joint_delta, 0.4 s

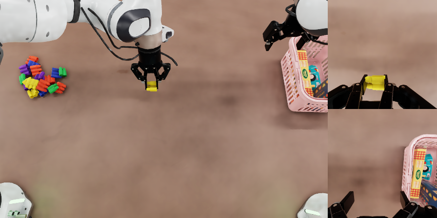R joints 10 -5 10 -127 1 122 17, 476 -349 250, -1 -2 -100, 6 -100 1, 91. L joints -25 45 -23 -87 -1 114 -44, 431 58 64, -38 -4 -92, 2 -100 3, 37. Camera -2 0 892, 38 1 -93, 3 -100 0

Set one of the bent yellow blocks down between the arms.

R512508515474511541537500 L477563514562513487481463
